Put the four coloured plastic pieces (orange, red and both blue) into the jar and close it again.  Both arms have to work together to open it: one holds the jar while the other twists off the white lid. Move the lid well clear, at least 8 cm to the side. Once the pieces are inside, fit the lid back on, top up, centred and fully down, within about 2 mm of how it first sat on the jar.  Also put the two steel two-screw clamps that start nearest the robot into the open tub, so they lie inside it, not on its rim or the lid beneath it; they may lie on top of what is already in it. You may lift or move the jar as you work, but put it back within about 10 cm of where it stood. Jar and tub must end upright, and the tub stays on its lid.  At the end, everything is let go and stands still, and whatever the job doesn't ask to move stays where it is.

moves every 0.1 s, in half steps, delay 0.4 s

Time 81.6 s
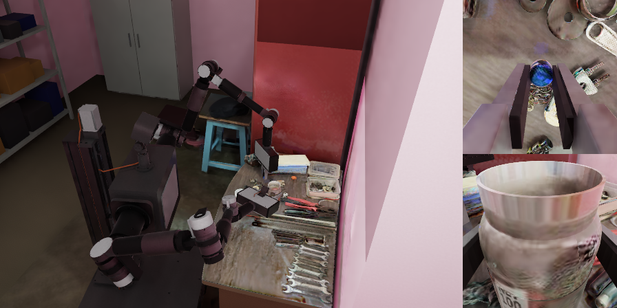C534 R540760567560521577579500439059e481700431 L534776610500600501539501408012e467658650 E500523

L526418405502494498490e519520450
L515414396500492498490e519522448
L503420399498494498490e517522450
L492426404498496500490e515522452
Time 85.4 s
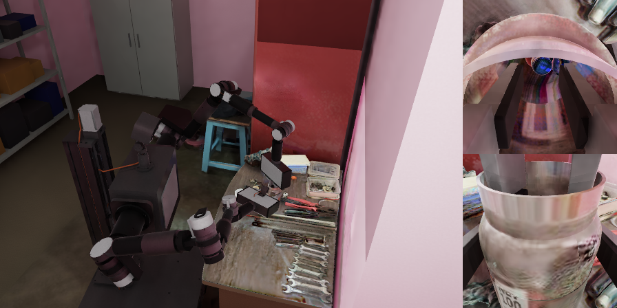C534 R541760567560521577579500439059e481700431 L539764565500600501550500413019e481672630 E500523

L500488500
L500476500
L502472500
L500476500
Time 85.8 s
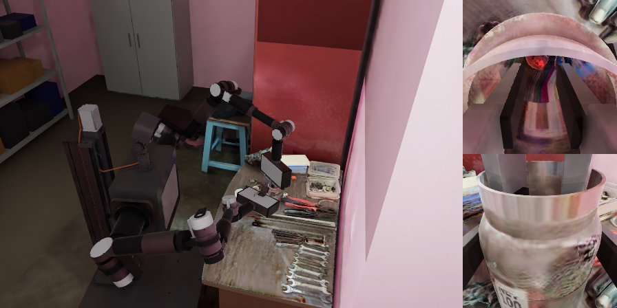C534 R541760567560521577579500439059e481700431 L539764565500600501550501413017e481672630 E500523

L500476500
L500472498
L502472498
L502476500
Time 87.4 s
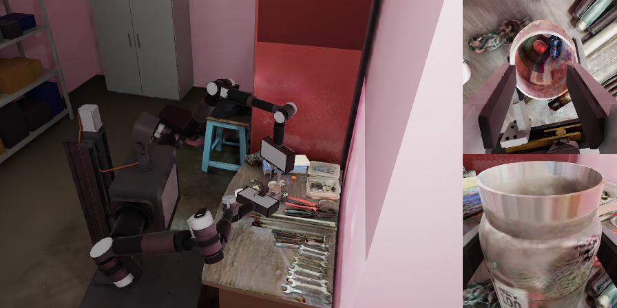C534 R541760567560521577579500439059e481700431 L540745566500600501562501422029e478670629 E500523

hold
hold
hold
L502500502500498500500e500500500
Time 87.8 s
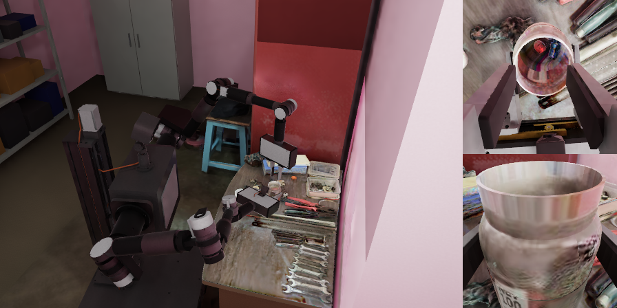C534 R541760567560521577579500439059e481700431 L540742567500600500572500431029e477669629 E500523

L509504507500490498500e502500502
L516512514500480498500e505502506
L523516524500470500500e509504507
L529520531500462500500e511506511
L536526538500454500500e514506515
L539530544498448500500e514506517
L542534550498442500500e516506520
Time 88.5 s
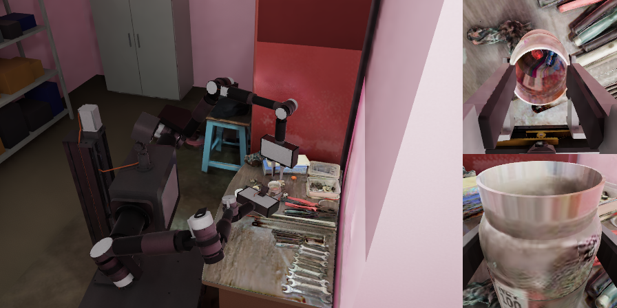C534 R541760567560521577579500439059e481700431 L543743569501600500579499439029e478669630 E500523

L540534556500438502500e516508520
L541538560500436502500e518510522
L541542562500434500500e517508524
L539544566498432500500e517508526
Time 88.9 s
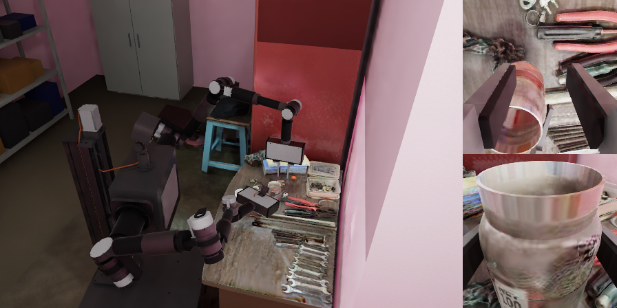C534 R541760567560521577579500439059e481700431 L551749577501600499596499472029e480670633 E500523

L535542567498434502500e517508524
L531544567500436502500e516512522
L527544564502438502500e514510523
L525542562500442502500e514510523
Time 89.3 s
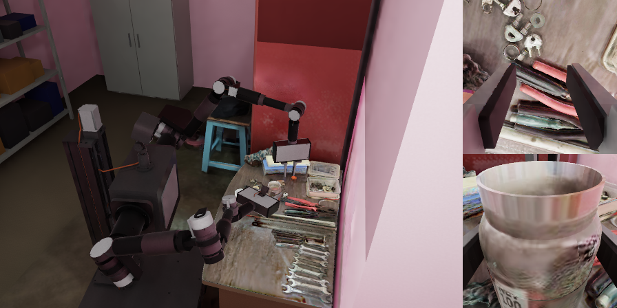C534 R541760567560521577579500439059e481700431 L559757590501600499598499522029e484672638 E500523

L522540560500446500500e512510521
L518534554500452502500e510508519
L513530545500460502500e510508515
L510526537500466500500e507506513
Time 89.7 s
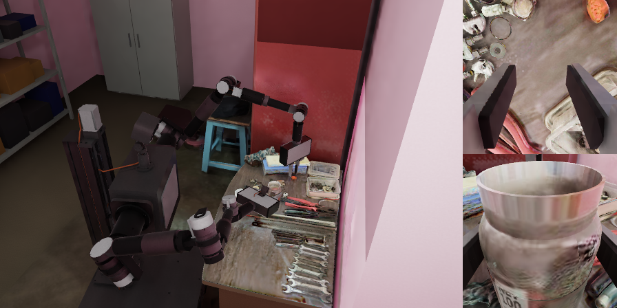C534 R541760567560521577579500439059e481700431 L565765602501600500579500561029e487674642 E500523

L507518525500476500500e505504510
L504510516500486502500e505504506
L501504506e502502502
hold
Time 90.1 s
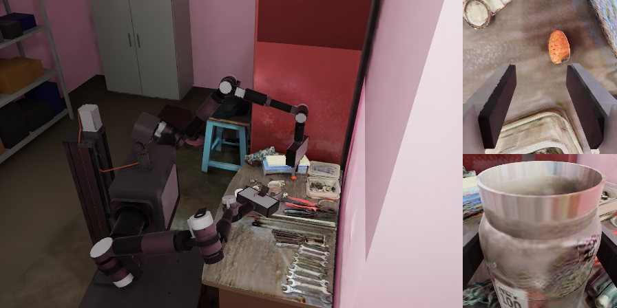C534 R541760567560521577579500439059e481700431 L570773614501600500549500587029e489676646 E500523

hold
hold
hold
L500512502502506500500
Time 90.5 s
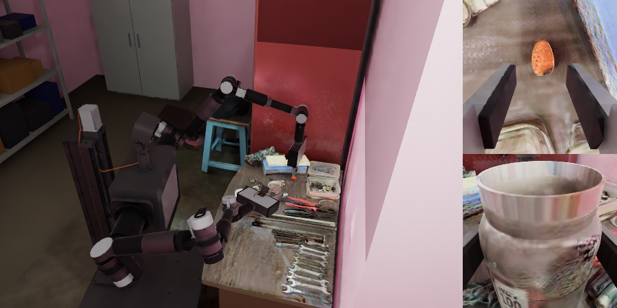C534 R541760567560521577579500439059e481700431 L570775617500600500542500591029e490676647 E500523

L498524502500512500500
L498528502500506500500
L498526502
L500522500
L500520500
L498518500
L498510500500500500471
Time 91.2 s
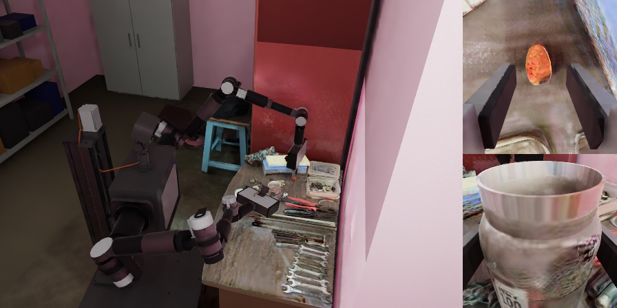C534 R541760567560521577579500439059e481700431 L570779618500600500545500589029e491677648 E500523

L500502500500500500471
L502500500500500500486
L500502500500500500486
L500500500500500500486
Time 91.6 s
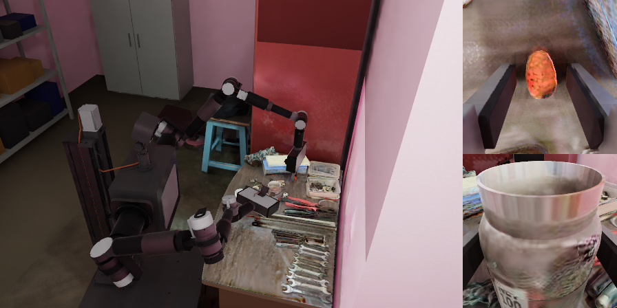C534 R541760567560521577579500439059e481700431 L570783617500600500546500589022e492678648 E500523

L500488500
L500476500
L500474500
L502474500
L500472500
L500474500
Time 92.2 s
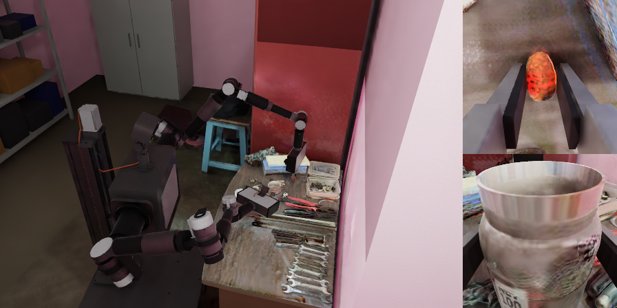C534 R541760567560521577579500439059e481700431 L570783617499600501545500589016e492678648 E500523

L502486500
hold
hold
hold
